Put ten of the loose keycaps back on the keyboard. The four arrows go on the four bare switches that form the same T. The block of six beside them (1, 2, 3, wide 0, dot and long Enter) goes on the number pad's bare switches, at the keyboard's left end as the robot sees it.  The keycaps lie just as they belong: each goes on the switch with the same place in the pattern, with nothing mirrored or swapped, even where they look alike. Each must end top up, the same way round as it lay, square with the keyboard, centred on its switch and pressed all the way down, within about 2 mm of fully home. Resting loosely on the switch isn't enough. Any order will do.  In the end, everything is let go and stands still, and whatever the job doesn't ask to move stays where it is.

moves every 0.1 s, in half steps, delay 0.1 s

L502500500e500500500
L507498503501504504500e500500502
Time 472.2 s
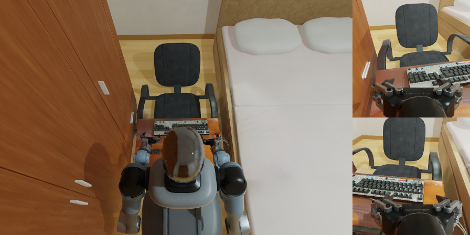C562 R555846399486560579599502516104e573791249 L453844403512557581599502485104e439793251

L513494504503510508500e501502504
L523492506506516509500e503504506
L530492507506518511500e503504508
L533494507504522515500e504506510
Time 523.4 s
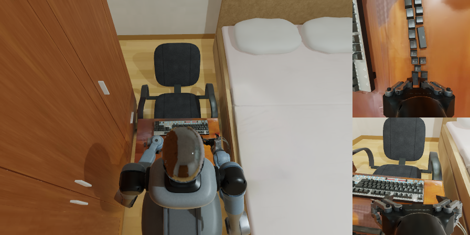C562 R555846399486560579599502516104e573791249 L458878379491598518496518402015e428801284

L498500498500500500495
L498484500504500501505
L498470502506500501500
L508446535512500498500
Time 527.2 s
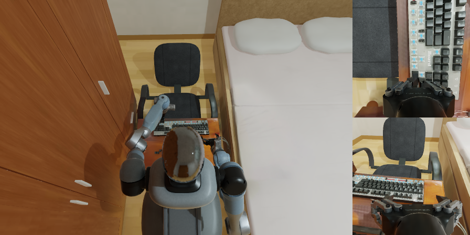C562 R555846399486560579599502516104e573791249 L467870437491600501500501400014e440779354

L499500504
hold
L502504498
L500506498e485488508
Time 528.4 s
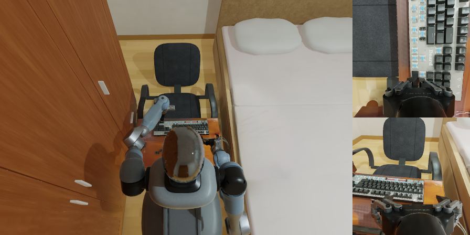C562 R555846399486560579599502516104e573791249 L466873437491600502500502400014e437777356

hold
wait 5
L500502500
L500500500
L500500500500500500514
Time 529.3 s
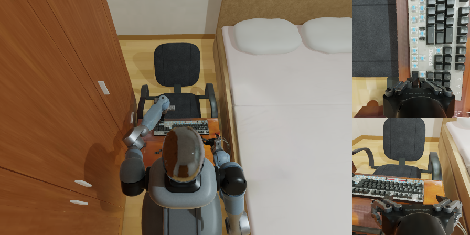C562 R555846399486560579599502516104e573791249 L466873437491600502500502400014e436776357

L500500500500500500507
hold
hold
hold
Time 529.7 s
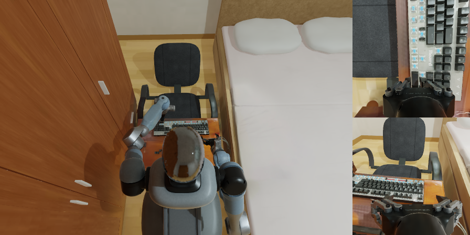C562 R555846399486560579599502516104e573791249 L466873437491600502499501400022e436776357

hold
L496496501
L498490500
L500482498
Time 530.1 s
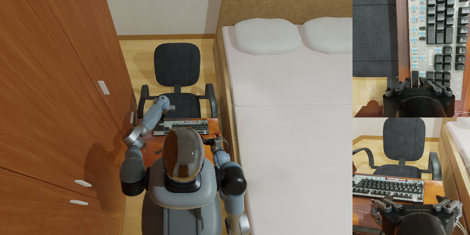C562 R555846399486560579599502516104e573791249 L466872437490600502500502400022e436776357

L502476498e479486507
L513476480513492504505e454504481
L519474465526484510505
L534480436527490506500
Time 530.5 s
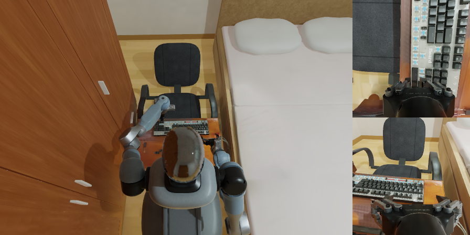C562 R555846399486560579599502516104e573791249 L465867435485598510507511401025e431779350

L536478423524496500500
L535484428519494495500
L525486427515498494500
L513484427513504494500
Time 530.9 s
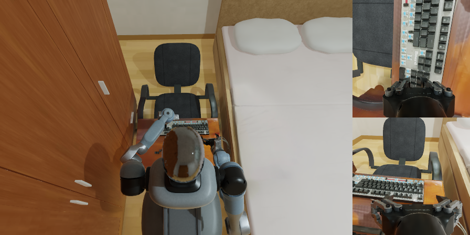C562 R555846399486560579599502516104e573791249 L470863422483595525509527404026e431794329

L504486420514506496500
L503492453510504496500e508528420
L500498451506504497500e512524421
L491498441506504497500
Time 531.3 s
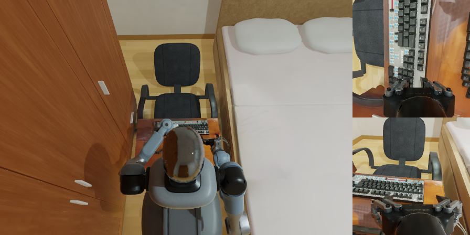C562 R555846399486560579599502516104e573791249 L469861412485594532506533406026e430800313

L488504421506506497500
L491500453504504497500e508512424
L489506453e525512425
L485512442500502498500
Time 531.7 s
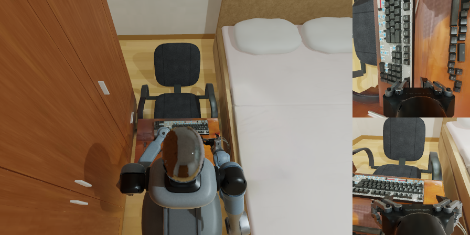C562 R555846399486560579599502516104e573791249 L467861401487593535504536407026e429802298

L476520425498504500500
L485510456e512500437
L486516460494504499500e524502446
L484528448489504498500
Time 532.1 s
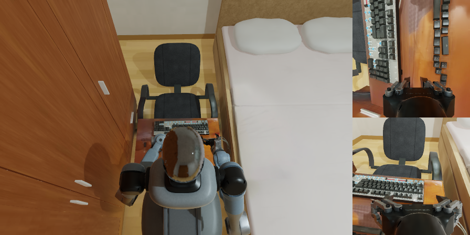C562 R555846399486560579599502516104e573791249 L463865390489593534501535406026e429802285

L475534441490502500500
L482522460494502501500
L487518470492502501500
L488518474488504500500e509500491
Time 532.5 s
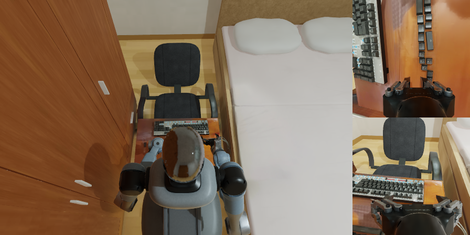C562 R555846399486560579599502516104e573791249 L460869382489595529499530404026e429801279

L486520474488502500500e509502493
L490518477490500500500
L495516479492502501500
L491512483494502501500
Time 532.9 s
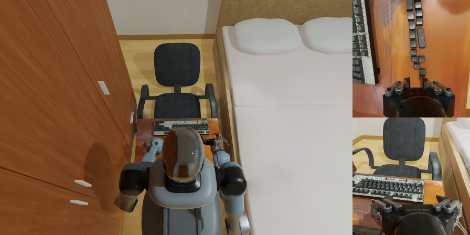C562 R555846399486560579599502516104e573791249 L458873377490597523498523403026e429801278

L494512485494502501500
L494512485494500501500
L494510485494500501500
L494508487
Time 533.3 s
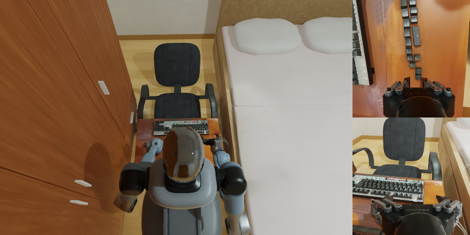C562 R555846399486560579599502516104e573791249 L457875375489597520497520402026e429801278

L495506493
L497504494
hold
hold
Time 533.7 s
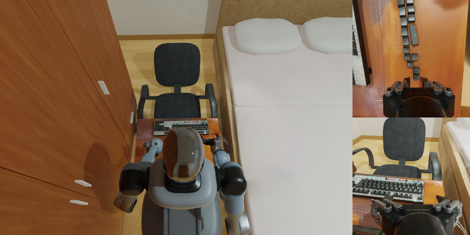C562 R555846399486560579599502516104e573791249 L456875374489598519497519402026e429801278

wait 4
L498506500498500498500
L498512500
L496512501
L500508500
L502506500
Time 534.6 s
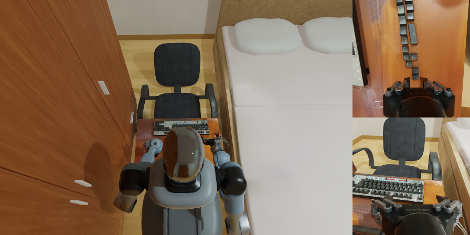C562 R555846399486560579599502516104e573791249 L456877374490598518497518402026e428801278

L502506500
L502504500
hold
hold
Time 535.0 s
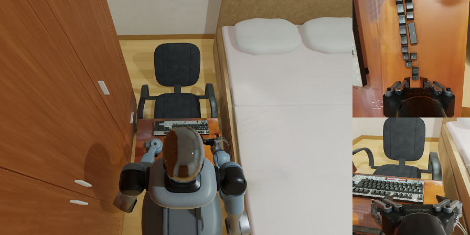C562 R555846399486560579599502516104e573791249 L456878374490598518497518402026e429801278

hold
L502500500500500500484
L502500500500500500484
L502500500500500500488
hold
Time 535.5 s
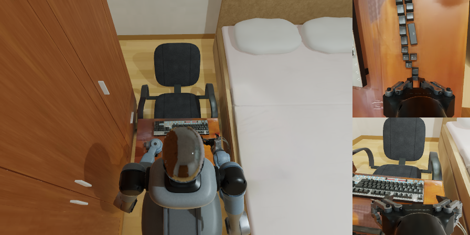C562 R555846399486560579599502516104e573791249 L456878374490598518497518402014e429801277

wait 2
L500486498504500499506
L500470498506500501500
L502448538510500498500
L508436578514500496500
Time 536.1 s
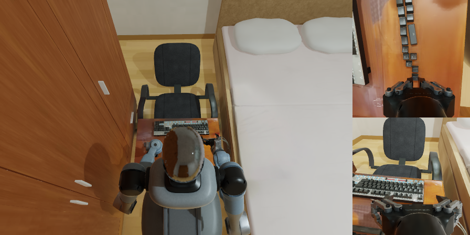C562 R555846399486560579599502516104e573791249 L456875374490597520497520402014e428800277

L507440594514500498500
L509456580508500499500
L507468572506500497500
L503480546e490500542
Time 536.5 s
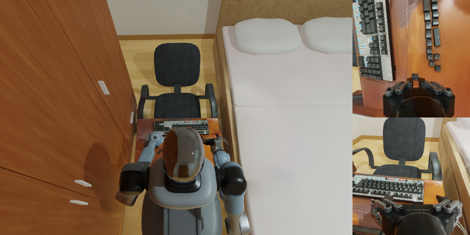C562 R555846399486560579599502516104e573791249 L458865390492596527497527404014e430802287

L502486548e490498550
L503490560
L506486578
L506494550
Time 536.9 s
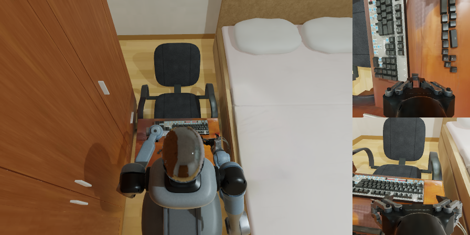C562 R555846399486560579599502516104e573791249 L459862401492596528497528404014e429802298

L506500548498500498500e493490558
L509508559495500497500e493486574
L501504581496500501500
L500504553
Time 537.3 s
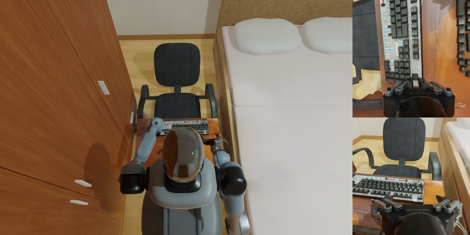C562 R555846399486560579599502516104e573791249 L461862412494596526498526404014e430801310

L505510546490498500500
L506516548486496500500e505472584
L505512556486496502500e502466591
L497512545488498504500
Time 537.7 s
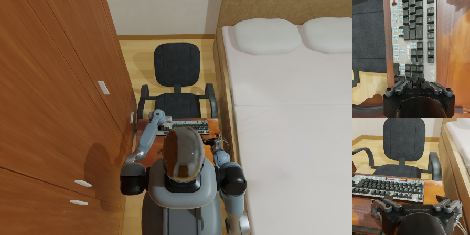C562 R555846399486560579599502516104e573791249 L463864423493598518499518402014e434797326

L498510529492498501500
L501510520490498502500
L501510518488498504500e499468555
L505506519488498504500e495464557
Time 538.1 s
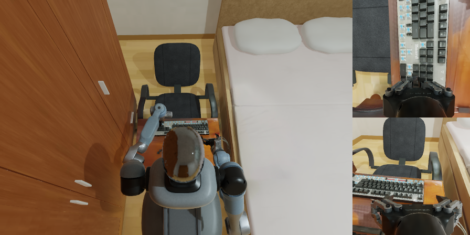C562 R555846399486560579599502516104e573791249 L463867428493599512501512401014e436793335

L493504519491498506500
L494506515490498504500
L500508512490498502500
L500506512490498502500e504470540
